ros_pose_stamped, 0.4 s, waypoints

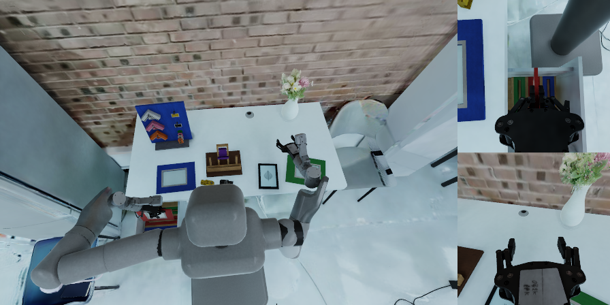R 465 -343 220, 94 21 -28, 22 -98 1, 70. L 205 292 59, 1 -60 -80, -100 0 0, 6. Camera -121 -28 1220, 47 -2 -88, -7 -100 -1
right_pose: {position: {x: 0.4648, y: -0.3428, z: 0.2199}, orientation: {x: -0.795, y: -0.092, z: -0.596, w: 0.063}}
right_gripper: {position: 0.0698}
left_pose: {position: {x: 0.2053, y: 0.2916, z: 0.0587}, orientation: {x: 0.672, y: -0.671, z: 0.224, w: 0.220}}
left_gripper: {position: 0.0060}

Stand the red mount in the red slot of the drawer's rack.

left_pose: {position: {x: 0.2059, y: 0.2906, z: 0.0481}, orientation: {x: 0.668, y: -0.673, z: 0.224, w: 0.226}}
left_gripper: {position: 0.0000}
